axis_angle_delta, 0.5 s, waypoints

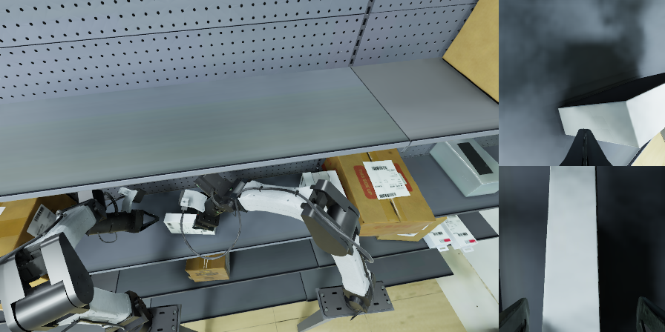R 272 146 97, 10 64 -76, 99 -14 1, 68. L 285 289 92, 35 -65 -67, -39 -75 53, 0. Camera -96 -7 807, 62 -4 -78, -10 -99 -2

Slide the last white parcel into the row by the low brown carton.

right position: -0.3 0.4 -0.9; rotation: -0.64 0.65 -0.41 1.5; gripper: 6.9
left position: 0.0 0.0 0.0; rotation: 0.38 -0.78 -0.50 0.1
